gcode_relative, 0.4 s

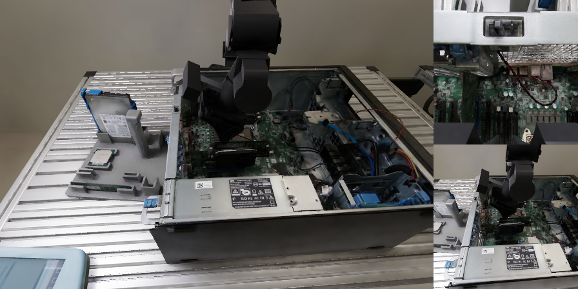R 393 122 81, 19 -39 -90, -89 -46 2, 18. Camera 747 245 451, -64 -26 -73, -39 92 2

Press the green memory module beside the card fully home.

G91 G1 X-0.4 Y0.7 Z0.1 A0.0 B0.0 C0.0 S17.5
